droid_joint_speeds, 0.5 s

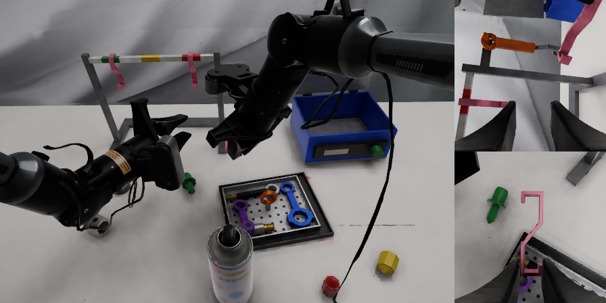R joints 30 121 -103 12 58 -12, 412 -10 120, 17 33 -93, 62 -77 -16, 17. L joints -19 117 -45 18 -59 73, 447 93 144, 82 -56 -12, -19 -7 -98, 29. Camera 16 -12 480, 73 4 -68, 1 -100 -5

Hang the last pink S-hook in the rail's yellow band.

[0.00, 0.03, -0.06, 0.02, 0.04, -0.04, 0.98, -0.03, 0.01, 0.00, 0.13, -0.01, 0.22, 0.70]
